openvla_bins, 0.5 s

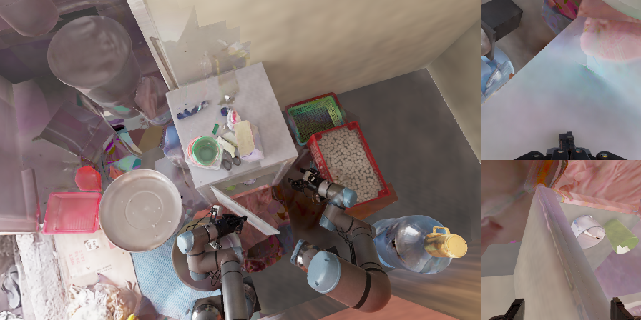R 264 72 1416, -63 -30 72, -74 50 -44, 87. L 17 264 1295, 75 -18 63, -64 -44 63, 1. Camera 1705, 0 -26 -96

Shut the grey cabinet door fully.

128 128 128 128 128 128 255 141 111 133 126 114 97 2
